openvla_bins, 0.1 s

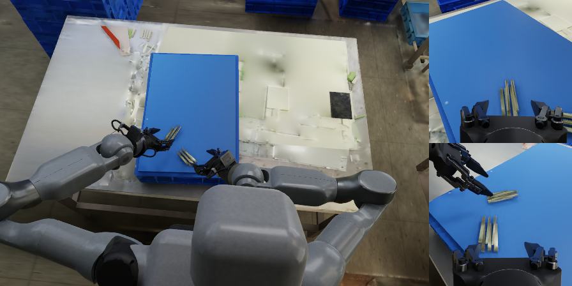R -52 56 1207, -51 -16 84, 71 -63 31, 75. L -186 -30 1239, 40 -21 89, 81 54 -23, 73. Camera 1282, 1 -42 -91

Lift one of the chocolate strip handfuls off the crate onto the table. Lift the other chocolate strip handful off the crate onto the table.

122 128 131 129 128 128 211 131 128 132 128 128 128 207
